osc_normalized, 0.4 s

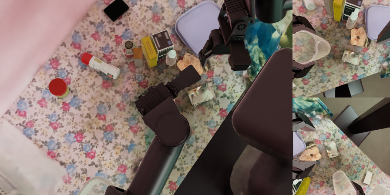R 220 -192 142, -14 33 -93, 75 65 12, 78. L 280 1 120, -3 -19 -98, -95 30 -3, 70. Camera 205 189 1199, 12 -16 -98, -81 -59 0

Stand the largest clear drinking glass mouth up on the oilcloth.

[-0.078, -0.040, -0.082, -0.237, -0.164, 0.348, -0.44, -0.007, -0.006, -0.221, 0.257, -0.042, -0.038, -0.06]
